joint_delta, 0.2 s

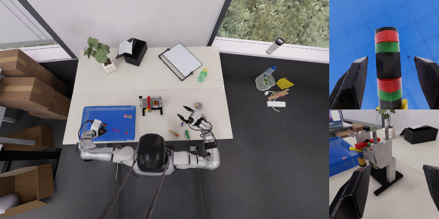R joints 4 -68 -7 -16 67 2 43, 283 -153 194, 60 80 -7, 80 -60 -2, 59. L joints -79 105 -135 18 -86 -12 -38, 186 389 20, 42 -17 -89, -36 -93 0, 52. Camera 19 -43 1053, 30 0 -95, 3 -100 1

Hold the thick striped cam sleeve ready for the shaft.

R500500500500500500500501 L500500499500499499501460
